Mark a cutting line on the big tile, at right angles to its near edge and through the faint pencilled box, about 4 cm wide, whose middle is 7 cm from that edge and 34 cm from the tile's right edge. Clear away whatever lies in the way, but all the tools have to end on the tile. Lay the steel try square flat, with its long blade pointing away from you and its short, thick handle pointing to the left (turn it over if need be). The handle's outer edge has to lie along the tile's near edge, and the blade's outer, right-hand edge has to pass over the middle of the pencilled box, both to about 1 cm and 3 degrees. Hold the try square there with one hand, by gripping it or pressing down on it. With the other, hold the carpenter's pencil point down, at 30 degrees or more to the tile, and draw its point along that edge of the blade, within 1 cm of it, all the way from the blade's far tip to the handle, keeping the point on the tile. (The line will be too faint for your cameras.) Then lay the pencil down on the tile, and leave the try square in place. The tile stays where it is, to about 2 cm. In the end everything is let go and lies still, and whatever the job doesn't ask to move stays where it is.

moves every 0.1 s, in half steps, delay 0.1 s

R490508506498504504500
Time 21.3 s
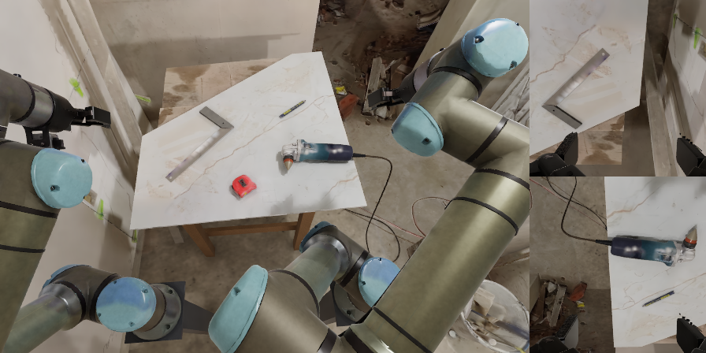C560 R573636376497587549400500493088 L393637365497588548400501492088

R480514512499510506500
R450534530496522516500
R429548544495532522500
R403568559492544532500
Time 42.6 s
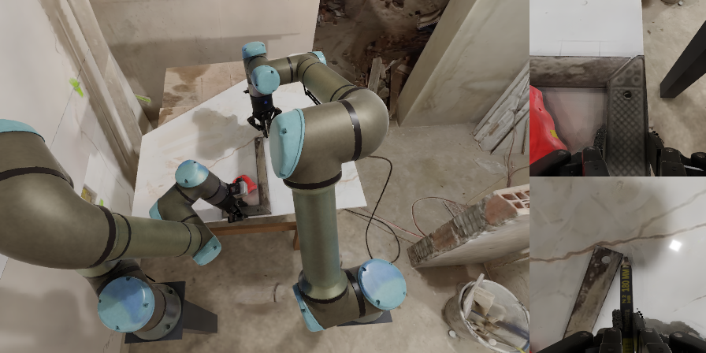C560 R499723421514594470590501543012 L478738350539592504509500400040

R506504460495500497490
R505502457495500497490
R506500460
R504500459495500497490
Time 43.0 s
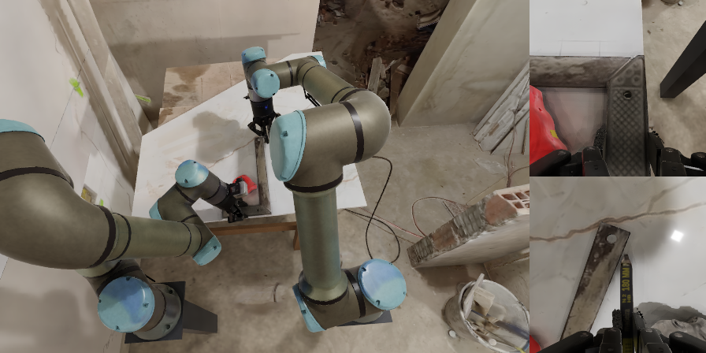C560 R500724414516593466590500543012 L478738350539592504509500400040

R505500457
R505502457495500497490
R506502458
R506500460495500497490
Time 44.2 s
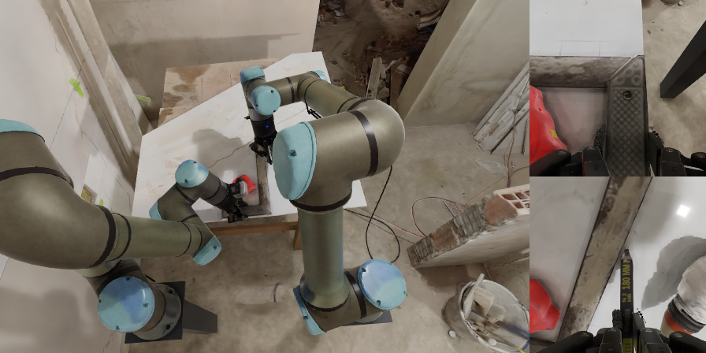C560 R503725391519589459590500543012 L478738350539592504509500400040

R504502459495500497490
R505502457495500497490
R505502457495500497490
R505500457495500497490
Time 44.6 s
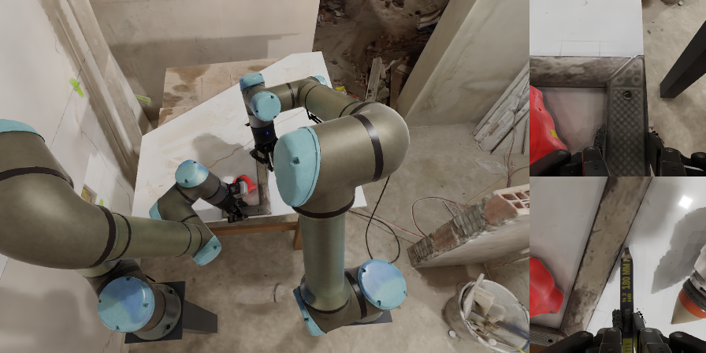C560 R504725383521587456590500543012 L478738350539592504509500400040

R504500459
R504500459495500497490
R505502457
R505502457494500499490
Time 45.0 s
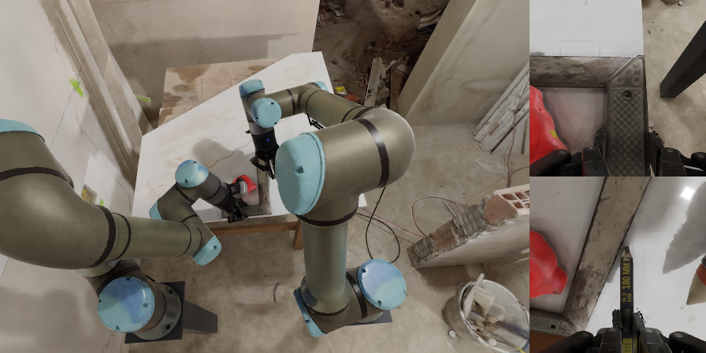C560 R504725376522586453590500543012 L478738350539592504509500400040

R505502457
R504500459495500497490
R504500459495500497490
R504502459495500497490
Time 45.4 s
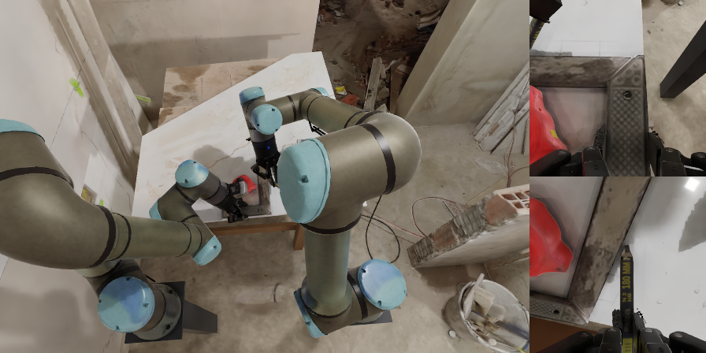C560 R505725368523584451590500543012 L478738350539592504509500400040

R505502457495500497490
R505502457
R504500459495500497490
R504502459
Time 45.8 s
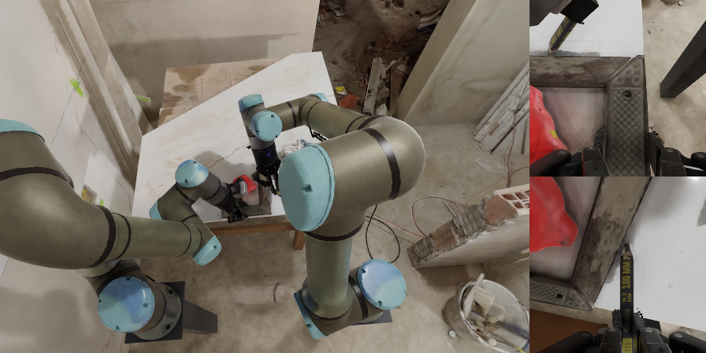C560 R506725360525582449590500543012 L478738350539592504509500400040

R504502459494500499490
R505502457494500499490
R504500459495500497490
R505500457495500497490
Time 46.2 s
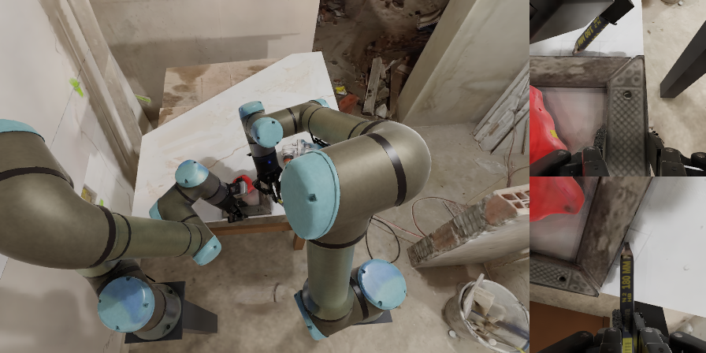C560 R507726353525580446590500543012 L478738350539592504509500400040

R505500457
R505502457495500497490
R504502459
R504502459495500497490
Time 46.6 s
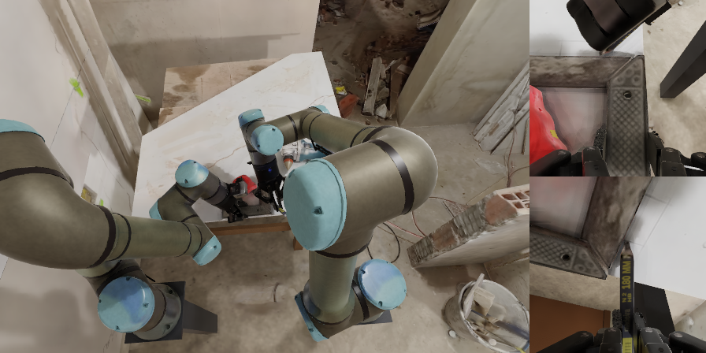C560 R508726345527578444590500543012 L478738350539592504509500400040

R505500462
R503500465495500497490
R501500480
R500502491
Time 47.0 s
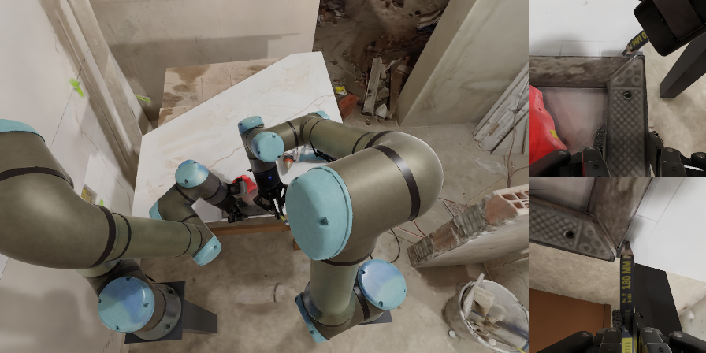C560 R508726339528576442590500543012 L478738350539592504509500400040

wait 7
R503486504502500501490
R504472505
R507474529519502510490
R508488552534502516490
